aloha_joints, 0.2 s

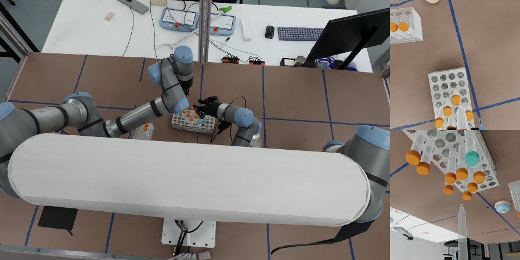R joints 32 -57 99 -36 91 203, 504 1 272, 49 68 -54, -82 58 0, 36. L joints -46 -150 -88 -68 -121 -130, 552 67 268, -1 0 -100, 97 -26 -1, 21. Camera -151 -27 1394, 42 3 -91, 7 -100 0
[-0.805, -2.620, -1.544, -1.188, -2.108, -2.269, 0.23, 0.553, -0.995, 1.728, -0.626, 1.592, 3.541, 0.41]

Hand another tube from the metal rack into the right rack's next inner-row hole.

[-0.777, -2.719, -1.585, -1.058, -2.089, -1.958, 0.00, 0.553, -0.995, 1.728, -0.626, 1.592, 3.541, 0.41]
